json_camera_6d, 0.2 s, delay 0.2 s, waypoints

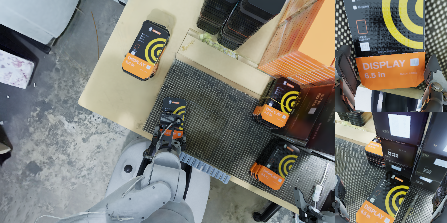R 408 203 507, 4 -98 22, 100 5 2, 121. L 12 78 698, 9 -41 91, 98 20 0, 91. Camera 708, 0 3 -100
{"right": {"position": [0.408, 0.203, 0.507], "rotation": [0.034, -0.214, -0.976, 0.999, 0.047, 0.025], "gripper": 0.121}, "left": {"position": [0.012, 0.078, 0.698], "rotation": [0.186, -0.889, -0.418, 0.979, 0.205, 0.000], "gripper": 0.091}}

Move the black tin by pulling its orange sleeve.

{"right": {"position": [0.408, 0.203, 0.507], "rotation": [0.034, -0.214, -0.976, 0.999, 0.047, 0.025], "gripper": 0.121}, "left": {"position": [0.016, 0.081, 0.699], "rotation": [0.188, -0.889, -0.416, 0.978, 0.207, 0.000], "gripper": 0.088}}
